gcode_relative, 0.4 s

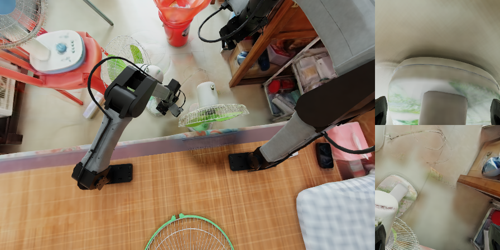R 435 -221 534, 31 -2 -95, 49 -85 18, 91. L 365 63 107, 14 6 -99, -72 69 -6, 92. Camera 61 0 901, 20 -7 -98, -9 -99 5

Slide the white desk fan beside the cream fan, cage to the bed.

T1 G91 G1 X0.0 Y0.0 Z0.0 A0.0 B0.0 C0.0 S92.5
T2 G91 G1 X4.0 Y8.9 Z-0.1 A2.7 B-0.8 C-1.3 S92.0
